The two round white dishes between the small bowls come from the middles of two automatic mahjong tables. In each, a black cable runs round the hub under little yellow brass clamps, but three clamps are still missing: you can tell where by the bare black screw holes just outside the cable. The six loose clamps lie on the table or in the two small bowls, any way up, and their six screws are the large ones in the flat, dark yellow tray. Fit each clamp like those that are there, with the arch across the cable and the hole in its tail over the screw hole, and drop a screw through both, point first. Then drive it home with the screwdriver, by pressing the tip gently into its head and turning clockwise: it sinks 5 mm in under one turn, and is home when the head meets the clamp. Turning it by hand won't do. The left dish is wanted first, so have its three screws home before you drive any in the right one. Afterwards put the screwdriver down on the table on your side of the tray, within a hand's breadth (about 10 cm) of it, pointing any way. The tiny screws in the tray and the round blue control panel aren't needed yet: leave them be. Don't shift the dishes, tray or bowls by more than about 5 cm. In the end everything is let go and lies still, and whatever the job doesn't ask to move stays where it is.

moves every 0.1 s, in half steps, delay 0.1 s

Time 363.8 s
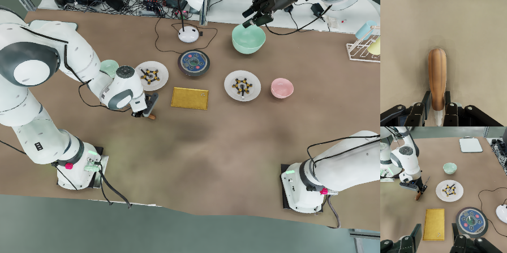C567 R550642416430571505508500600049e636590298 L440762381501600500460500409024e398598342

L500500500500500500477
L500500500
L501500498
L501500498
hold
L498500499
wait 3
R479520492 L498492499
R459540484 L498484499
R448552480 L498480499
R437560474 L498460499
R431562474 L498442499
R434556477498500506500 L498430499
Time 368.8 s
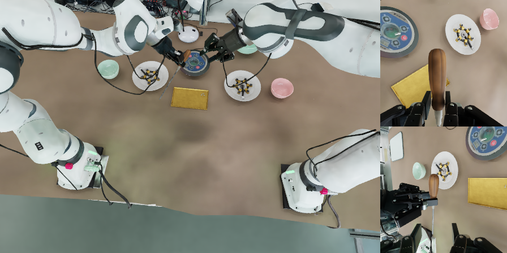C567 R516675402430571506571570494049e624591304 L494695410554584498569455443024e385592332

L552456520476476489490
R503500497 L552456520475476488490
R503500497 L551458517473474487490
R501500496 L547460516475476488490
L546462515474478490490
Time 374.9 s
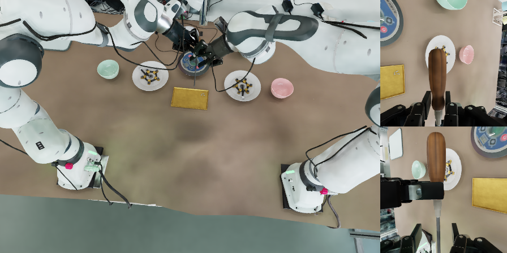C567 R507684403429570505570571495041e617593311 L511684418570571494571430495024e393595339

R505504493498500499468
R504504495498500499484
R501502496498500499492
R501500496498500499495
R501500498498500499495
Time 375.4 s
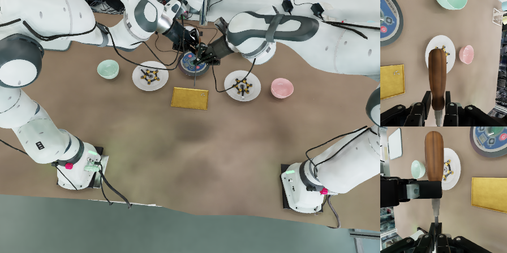C567 R507685402429571505570571494006e617593311 L511684418570571494571430495024e393595339

R501500498498500499495
hold
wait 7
L497500501500500500525
L497500501500500500525
L497500501500500500525
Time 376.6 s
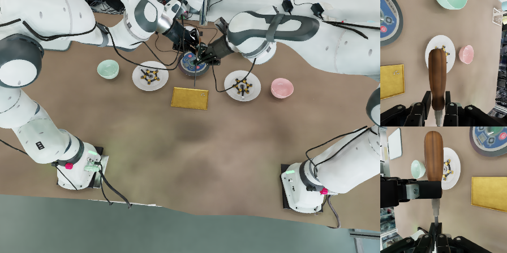C567 R507685402429571505570571494006e617593311 L511684418570571494571430495028e393595339

L497500501500500500517
R502500505 L497502501500500500505
R502498507 L498506499
R502498507 L498506499
R500498506 L498506499
R500498506 L498506499
R500498506 L499504497
R500498506 L501504498
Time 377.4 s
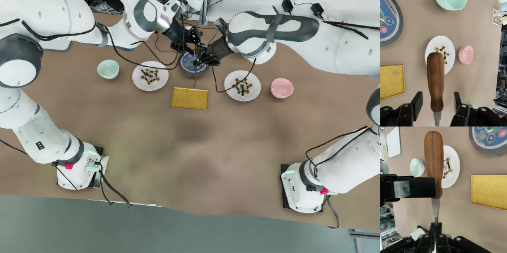C567 R507685401430571504571571494006e617593311 L511684418570571494571430495049e392595339

R500500504
L480480501
L460458504
L439438502
L426424497
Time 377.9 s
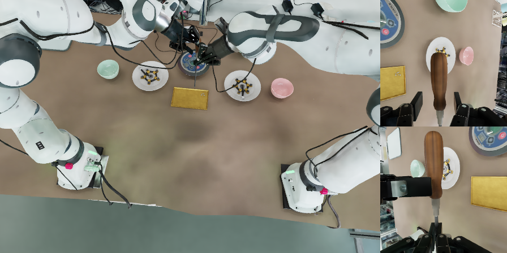C567 R507685402430571505571571494006e617593311 L509682420570571495571430495049e391595338

L426424491
R516516521 L432432487
R531530542 L439442485
R542544557 L446452486
R536544552 L458466486
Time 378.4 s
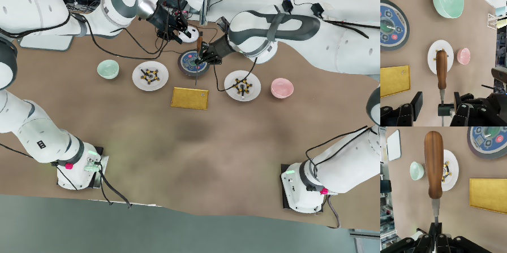C567 R510685405430571506571570494006e617593311 L497669421571571496570429494049e382592332

R527546547 L473480486
R515540538 L486490486
R506532534498496506495 L494496487
R500524534498496506495 L498498489
R496518533497496507495 L498496489
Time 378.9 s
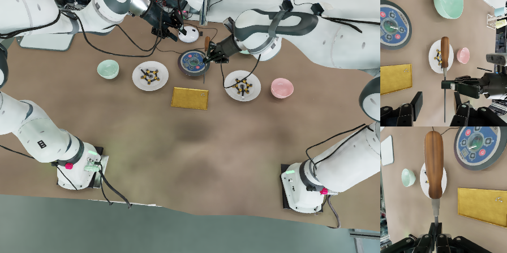C567 R518693412432573507573568494006e617594315 L493666421571570496570429494049e379591330

R493514529497496507495 L497496490
R491514529497496507495 L498494493
R490512526497496507495 L500494496
R490512526497496507495 L499494497
R490512526497496507495
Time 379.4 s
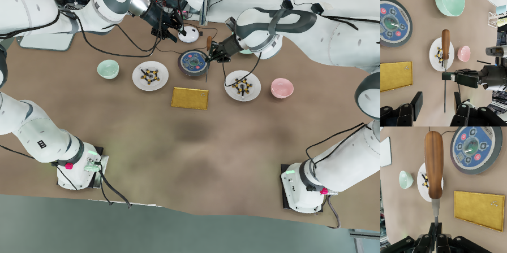C567 R521695415432573507573568493006e616595317 L493666420570571494571430495049e378591330

R487510523497496507495
R484508520530464505495
R481506516561432504495
R480504514583408502495
R480504514594398500495
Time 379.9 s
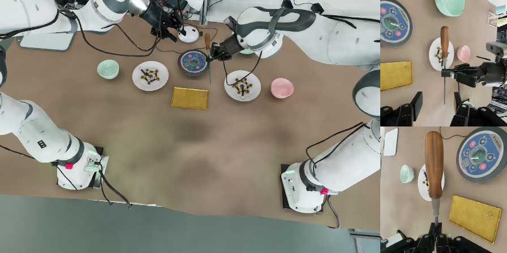C567 R522696416432573507573566520006e616596318 L493666420570571494571429495049e378591329

R479504511597394498495
R479502511600392497495
R479502511601390498495
R479504511601390498495
R480504512570424501495
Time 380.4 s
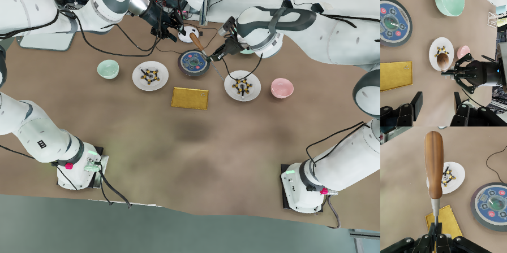C567 R522696416432573507533523592006e616596319 L493666420570571494571429495049e378591329

R480504512540456502495
R480504512516480504495
R480504512505490504495
R480504514502494505495
R482504513500496504495
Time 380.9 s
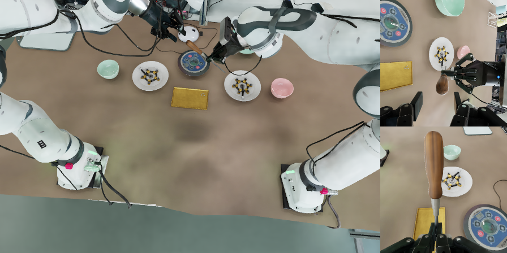C567 R522696416431572506509500600006e616596319 L493666420570571494571429495049e378591329

R485506511498498506495
R486506508
R492504505
R495500502
R498496499
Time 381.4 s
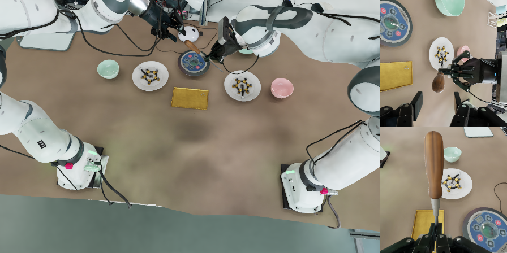C567 R520697418430571505508500600006e615597321 L493666420570571494571429495049e378591329

R500494496
R502494494
R502496494
R504496495
R504496495
R504496495
R504496495
R504496495
R504496495 L514514503
R504498495 L525528503
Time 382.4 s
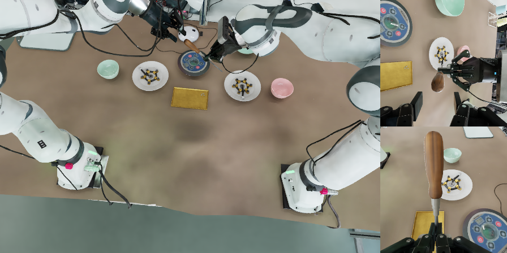C567 R519697419429571505507500600006e614597322 L493666419570571494571429495049e378591329

R504500495 L525528503
R504502495 L531534508
R504502495 L536532512
R504502495 L537528514
R503502497 L534518513502498494500
